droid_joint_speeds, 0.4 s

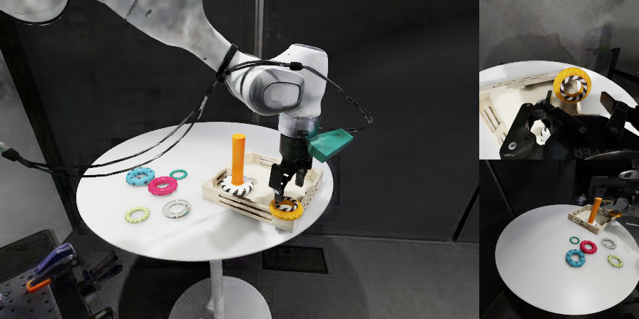R joints 5 42 -22 -92 20 127 -117, 667 -162 114, -3 0 -100, -100 -5 3, 88. Camera 189 -478 520, 61 63 -48, 72 -69 0

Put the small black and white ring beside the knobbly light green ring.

[-0.01, 0.05, 0.02, 0.01, 0.01, 0.04, 0.01, 0.00]
